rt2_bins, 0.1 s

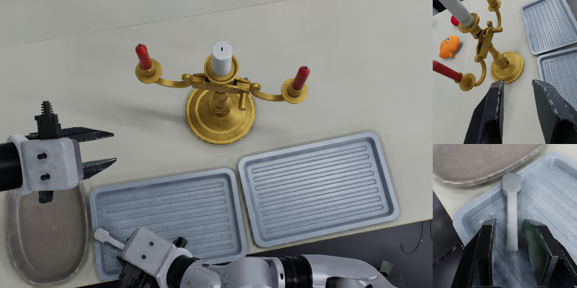R 193 175 15, 44 71 -55, 78 -60 -15, 25. L 300 151 220, 14 -83 -55, -94 7 -34, 25. Camera 142 50 822, 22 -4 -97, -19 -98 0

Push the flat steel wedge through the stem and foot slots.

0 128 128 127 128 128 128 177 128 128 128 128 128 128 173
